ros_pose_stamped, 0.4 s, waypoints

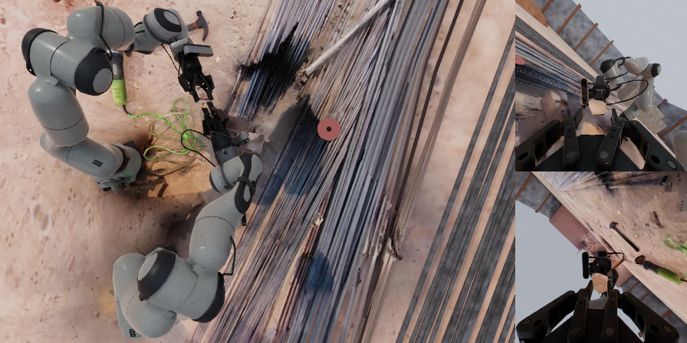R 444 255 236, 0 100 -1, -71 0 -71, 32. L 444 291 230, -3 -100 -1, -70 2 71, 64. Camera 480 -109 1305, 3 6 -100, 92 -40 1
right_pose: {position: {x: 0.4438, y: 0.2555, z: 0.2357}, orientation: {x: -0.656, y: 0.274, z: 0.268, w: 0.650}}
right_gripper: {position: 0.0322}
left_pose: {position: {x: 0.4435, y: 0.2908, z: 0.2300}, orientation: {x: 0.653, y: -0.281, z: 0.258, w: 0.655}}
left_gripper: {position: 0.0638}

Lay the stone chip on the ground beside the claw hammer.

right_pose: {position: {x: 0.4437, y: 0.2554, z: 0.2359}, orientation: {x: -0.656, y: 0.274, z: 0.268, w: 0.650}}
right_gripper: {position: 0.0000}
left_pose: {position: {x: 0.4456, y: 0.2620, z: 0.2348}, orientation: {x: 0.652, y: -0.274, z: 0.269, w: 0.654}}
left_gripper: {position: 0.0635}
